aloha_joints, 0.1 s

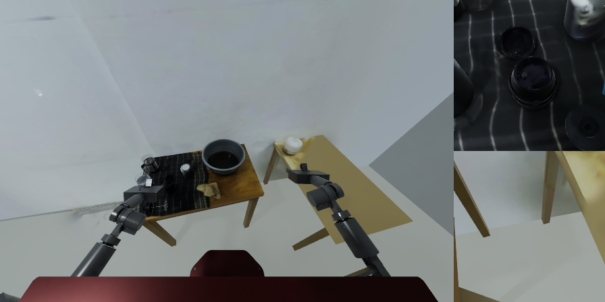R joints 115 -88 72 77 -8 -54 -157, 525 -374 249, 75 -1 -66, -2 -100 -1, 74. L joints -78 -88 105 -101 20 43 -23, 473 383 193, 76 2 -65, 0 -100 -2, 74. Torso joints 333. Base. Camera 61 1 897, 69 0 -73, 0 -100 0
[-1.366, -1.537, 1.832, -1.769, 0.341, 0.743, -0.401, 1.00, 2.004, -1.537, 1.258, 1.337, -0.134, -0.937, -2.741, 1.00, 0.333, 0.000, 0.000, 0.000]

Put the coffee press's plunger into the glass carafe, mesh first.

[-1.366, -1.537, 1.832, -1.769, 0.341, 0.743, -0.401, 1.00, 2.004, -1.537, 1.258, 1.337, -0.134, -0.937, -2.741, 1.00, 0.333, 0.009, -0.003, -0.018]
